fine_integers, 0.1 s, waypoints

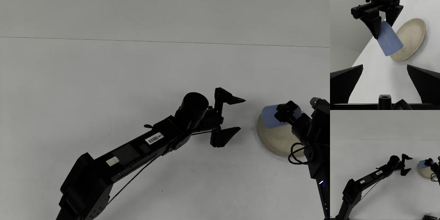R 416 -348 121, 82 4 -57, 34 77 54, 61. L 403 -202 128, 34 -90 -27, -58 3 -82, 87. Camera -34 6 883, 51 1 -86, 3 -100 1
41603,-34825,12103,7240,20925,4352,6066,40250,-20185,12781,10684,-21684,18163,8685

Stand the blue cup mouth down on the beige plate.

41673,-36767,11209,6172,22336,1440,1960,40335,-20075,12870,10509,-21735,18199,8766
